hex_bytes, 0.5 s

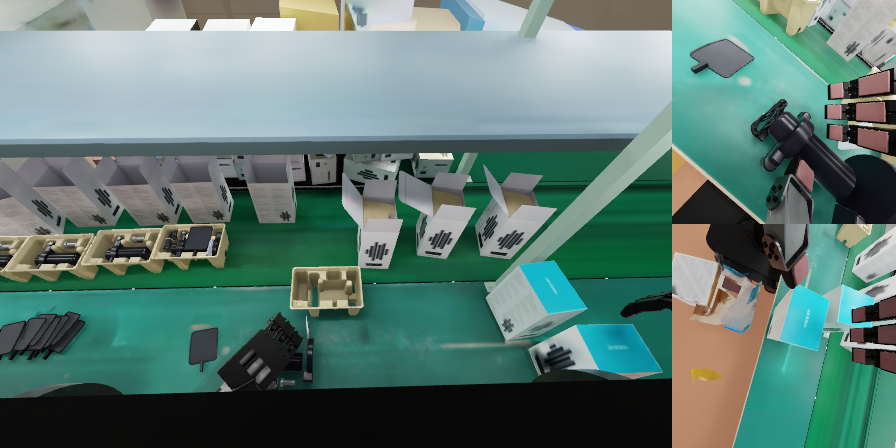R 685 615 139, -86 46 24, 45 44 78, 100, tips -35 87 164, 25 194 214, 20 220 190, 21 239 159. L -162 882 198, 71 70 0, 7 -7 -100, 73, tips -25 -97 157, -13 -172 181, -20 -195 157, -18 -214 128. Base. Camera 938, 1 79 61, 100 -1 0

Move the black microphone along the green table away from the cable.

80080080080080080025F8008008008008008008008008008008008007D87FA8228017FB809671800800800800800800800800800800800800800800800
